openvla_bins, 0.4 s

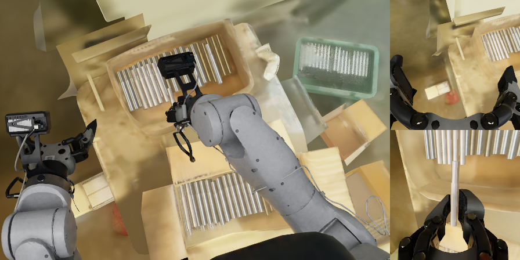R -39 -44 1063, -39 -11 91, 90 -27 35, 11. L -258 -11 941, -7 -72 69, 99 -10 -1, 121. Camera 1170, 0 -17 -99

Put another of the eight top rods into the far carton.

107 78 173 128 133 119 0 128 128 128 128 128 128 255
